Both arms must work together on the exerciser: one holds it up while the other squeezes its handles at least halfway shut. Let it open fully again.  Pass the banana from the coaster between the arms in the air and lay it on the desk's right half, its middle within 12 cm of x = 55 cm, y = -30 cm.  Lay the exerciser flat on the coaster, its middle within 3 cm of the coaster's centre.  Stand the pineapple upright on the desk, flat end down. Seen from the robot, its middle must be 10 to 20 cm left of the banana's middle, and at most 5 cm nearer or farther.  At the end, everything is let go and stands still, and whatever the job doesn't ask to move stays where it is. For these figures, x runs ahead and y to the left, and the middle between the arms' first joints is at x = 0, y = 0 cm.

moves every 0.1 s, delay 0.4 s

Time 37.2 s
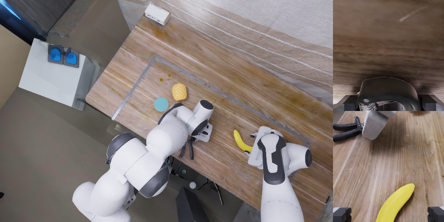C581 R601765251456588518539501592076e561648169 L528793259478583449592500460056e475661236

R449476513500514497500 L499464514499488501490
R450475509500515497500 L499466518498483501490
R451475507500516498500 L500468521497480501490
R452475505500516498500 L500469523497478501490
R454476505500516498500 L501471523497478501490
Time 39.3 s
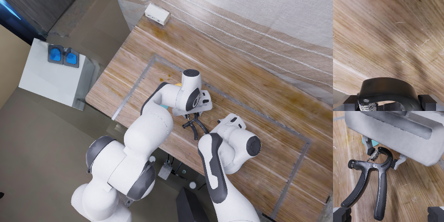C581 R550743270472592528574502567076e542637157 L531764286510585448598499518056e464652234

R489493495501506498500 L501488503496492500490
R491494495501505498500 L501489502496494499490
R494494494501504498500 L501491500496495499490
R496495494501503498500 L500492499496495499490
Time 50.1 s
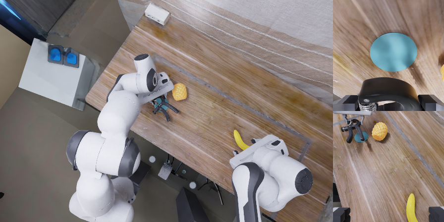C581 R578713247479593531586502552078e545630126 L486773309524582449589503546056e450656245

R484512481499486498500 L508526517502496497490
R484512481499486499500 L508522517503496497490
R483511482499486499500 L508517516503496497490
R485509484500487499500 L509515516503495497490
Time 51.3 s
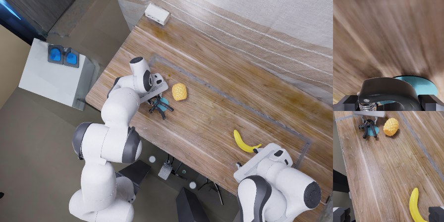C581 R577711237476593528579502562078e544630118 L480789313525582449587503549056e450665252

R502501503 L509505514503496497490
R502501503 L509505514503496498490
R502501503 L508504511502497498490
R502500503 L506504507
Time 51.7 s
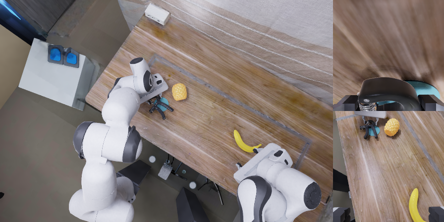C581 R577711237476593528578501562078e544630117 L480790313526582449587503549056e450666253

R502500503 L504502504
R502499503 L502501501
R501499502 L500499500
L499498500
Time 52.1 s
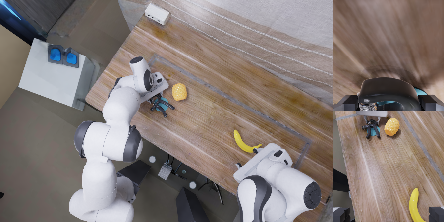C581 R577711237476593528578501562078e544630118 L481791316528583452586501551056e450667253

L499498499
L499498499
L499498498
L500499498
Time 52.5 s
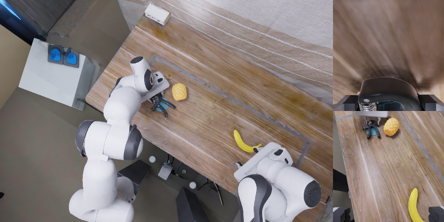C581 R578711238476593528578501562078e544630118 L482792317529583452585500552056e451668254

L500499498
L500499498
L499499498
L499499499
L499499499500500500523
L499499499500500500523
L499499499500500500522
L499499499500500500506
L499499498
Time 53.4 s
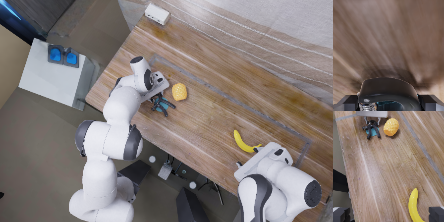C581 R578711238476593528578502562078e544630119 L482792317529583452585500552056e450668254

L499499498
L499499498
R510494490 L497490503
R520488481 L494482508
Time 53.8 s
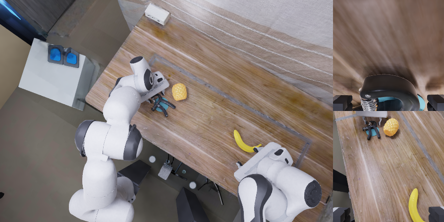C581 R578711238476593528579502562078e544630118 L482792317529583453585499552074e450667254

R529482473 L492474512
R527482474 L492475512
R529481471501498498500 L497473514499502502500
R529482470500497497500 L503472516499504502500
R532482468500496496500 L508470518499506503500
R527485473500496496500 L508475516499505504500
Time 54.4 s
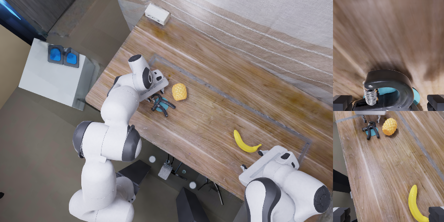C581 R583708234475593528580504560078e544630116 L481787319531583454585498553074e449666253

R528485473500496497500 L513475517500506504500
R528484472500496497500 L517475517500507504500
R532483469499496497500 L521473518500508505500
R527486474499497496500 L518478515500506505500
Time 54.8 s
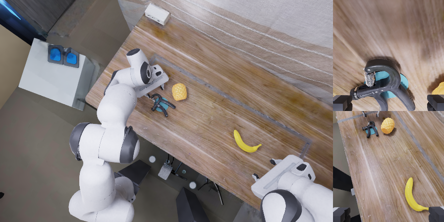C581 R591703226474592529581504559078e543631111 L482779323531583453586496551074e448664252

R529485473499497496500 L518477516500506505500
R529485472499497496500 L519477517500507504500
R532483470499496497500 L520474519500508504500
R528486474499496497500 L517479518500506505500
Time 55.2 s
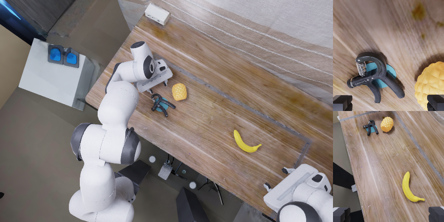C581 R599698219474592530580503559078e543632107 L487770326528584453589496546074e450663251

R519491483499496497500 L519479520500507505500
R510497491499497496500 L522479522500507505500
R504501496498496496500 L524478523500508505500
R502503498498496496500 L530488528501510505500
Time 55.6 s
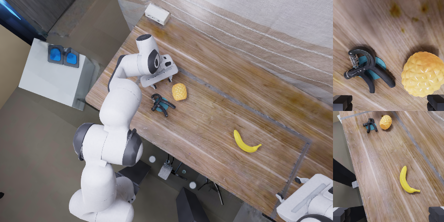C581 R607693211474592530580503559078e543632105 L493761330525584452591495540074e451663251

R502503498498496497500 L533498531501512506500
R502502498499497497500 L532508530501511506500
R501502499499497497500 L526521527501509505500
L519529522501507505500
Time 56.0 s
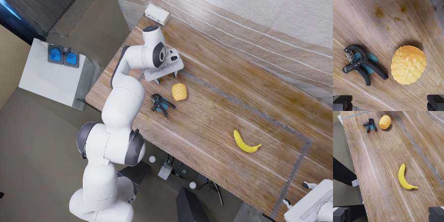C581 R610690208474592530580503559078e543632104 L499752334522585452594495534074e454666252

L512530518500505505500
L508526515500504504500
L507521513501504504500
L506517511501504504500
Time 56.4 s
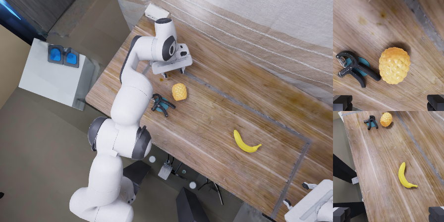C581 R611691207476593529579502561078e543632104 L507751339516586452597496524074e458676257

L506515509501504504500
L506514508501504503500
L506515507501504503500
L505514506501504503500
